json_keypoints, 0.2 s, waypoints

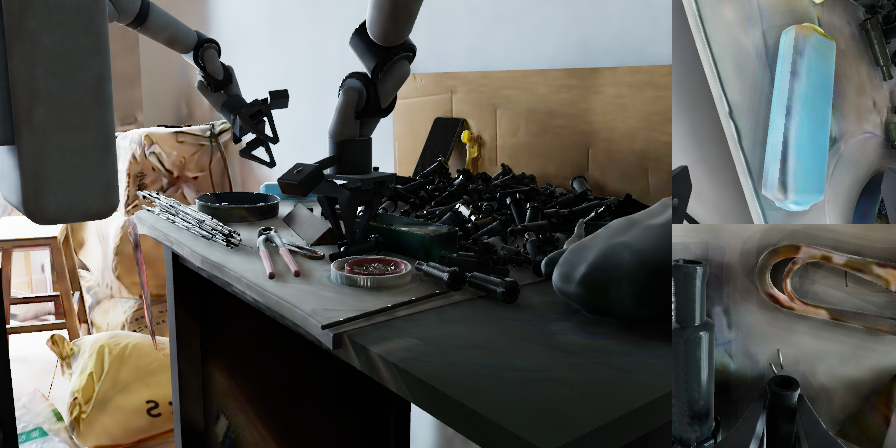R 323 -76 14, 1 0 -100, -20 98 0, 13. L 471 383 88, 30 -68 -67, -34 -73 59, 89. Camera -178 -750 210, 57 80 -20, 82 -58 0
{"right": {"points": [322.8, -75.8, 134.0, 326.8, -92.4, 14.1, 320.1, -59.7, 14.0]}, "left": {"points": [434.5, 464.6, 168.0, 452.6, 343.1, 120.2, 489.6, 423.1, 55.6]}}

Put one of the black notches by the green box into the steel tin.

{"right": {"points": [322.5, -75.3, 136.0, 325.4, -85.8, 16.1, 321.4, -66.2, 16.0]}, "left": {"points": [434.7, 464.9, 167.8, 451.8, 343.2, 119.9, 490.3, 423.0, 55.8]}}
